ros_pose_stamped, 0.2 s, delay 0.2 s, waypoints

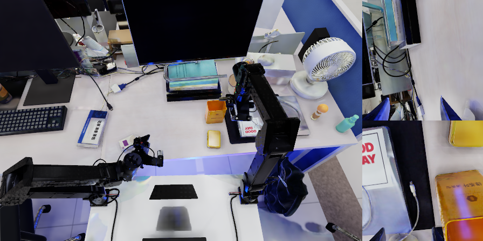R 334 -280 148, 7 -3 -100, 8 100 -2, 38. L 207 105 109, 89 -32 -33, -32 10 -94, 46. Camera -180 -46 914, 51 1 -86, -1 -100 -2
right_pose: {position: {x: 0.3339, y: -0.2799, z: 0.1480}, orientation: {x: 0.037, y: 0.999, z: -0.012, w: 0.035}}
right_gripper: {position: 0.0377}
left_pose: {position: {x: 0.2071, y: 0.1050, z: 0.1086}, orientation: {x: -0.475, y: 0.664, z: -0.475, w: 0.328}}
left_gripper: {position: 0.0459}

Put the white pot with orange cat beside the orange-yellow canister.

right_pose: {position: {x: 0.4138, y: -0.2909, z: 0.1580}, orientation: {x: 0.031, y: 0.991, z: -0.051, w: 0.116}}
right_gripper: {position: 0.0076}
left_pose: {position: {x: 0.2066, y: 0.1041, z: 0.1090}, orientation: {x: -0.476, y: 0.664, z: -0.474, w: 0.328}}
left_gripper: {position: 0.0451}
